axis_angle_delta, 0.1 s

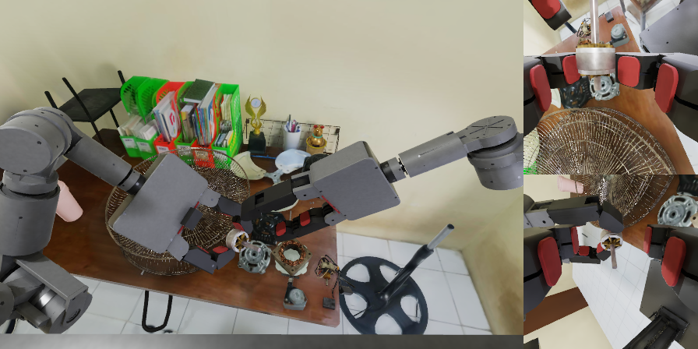R 484 -6 283, 5 79 -62, 6 -62 -78, 106. L 459 69 205, -1 -58 -81, -80 49 -34, 22. Base. Camera 133 -3 784, 72 1 -70, 0 -100 0

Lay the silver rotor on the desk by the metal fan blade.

right position: -0.5 0.3 2.3; rotation: -0.86 -0.07 0.50 7.6; gripper: 10.6
left position: 1.7 -1.5 2.4; rotation: -0.93 -0.28 -0.24 7.6; gripper: 1.2
base: 0.0 0.0 0.0
